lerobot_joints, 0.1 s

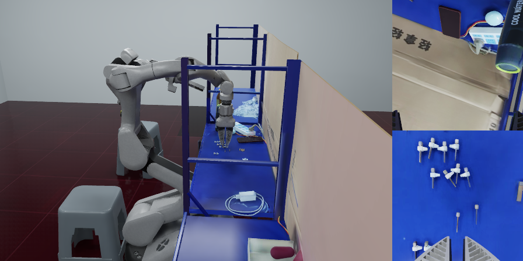R joints 20 3 -120 -69 63 -56 48, 508 53 53, 0 0 -100, 100 -1 0, 13. L joints 115 13 -82 -166 34 -68 -62, 350 341 305, 92 1 -38, -14 94 -32, 119. Camera 550 -1761 798, -11 93 -34, 99 11 0
{"right_j1.pos": 20.2, "right_j2.pos": 2.8, "right_j3.pos": -120.0, "right_j4.pos": -69.1, "right_j5.pos": 63.2, "right_j6.pos": -56.4, "right_j7.pos": 47.9, "right_grip.pos": 11, "left_j1.pos": 114.6, "left_j2.pos": 13.0, "left_j3.pos": -82.2, "left_j4.pos": -166.3, "left_j5.pos": 33.6, "left_j6.pos": -68.1, "left_j7.pos": -62.5, "left_grip.pos": 99}

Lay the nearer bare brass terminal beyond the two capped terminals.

{"right_j1.pos": 19.8, "right_j2.pos": 3.6, "right_j3.pos": -119.9, "right_j4.pos": -68.0, "right_j5.pos": 63.3, "right_j6.pos": -56.6, "right_j7.pos": 48.0, "right_grip.pos": 12, "left_j1.pos": 114.6, "left_j2.pos": 13.0, "left_j3.pos": -82.2, "left_j4.pos": -166.3, "left_j5.pos": 33.6, "left_j6.pos": -68.1, "left_j7.pos": -62.5, "left_grip.pos": 99}
